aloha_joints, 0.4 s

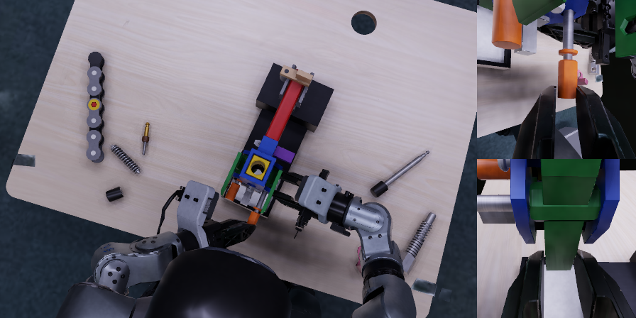R joints -44 -20 49 60 30 -43 59, 249 -3 117, 9 95 -29, 100 -9 2, 20. L joints 14 7 0 -46 -70 68 22, 163 16 164, 52 -63 -58, -9 -71 70, 13. Camera 112 11 1082, 16 5 -99, 32 -95 0
[0.250, 0.124, 0.008, -0.797, -1.229, 1.179, 0.380, 0.16, -0.761, -0.357, 0.851, 1.053, 0.528, -0.748, 1.027, 0.24]

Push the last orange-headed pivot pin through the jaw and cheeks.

[0.166, 0.111, 0.032, -0.741, -1.273, 1.194, 0.426, 0.00, -0.761, -0.357, 0.851, 1.053, 0.528, -0.749, 1.027, 0.00]
